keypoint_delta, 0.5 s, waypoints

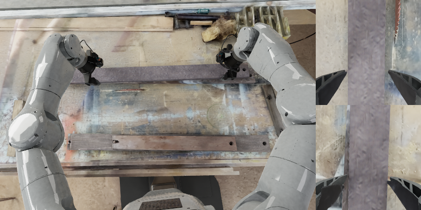R 273 863 375, -17 98 -1, -3 0 100, 79. L -300 863 359, 17 98 1, 3 0 -100, 79. Camera 911, -3 97 24, 100 3 0

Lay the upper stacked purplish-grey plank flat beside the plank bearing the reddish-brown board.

R501514500499500505500499496 L500514501501499500501499500
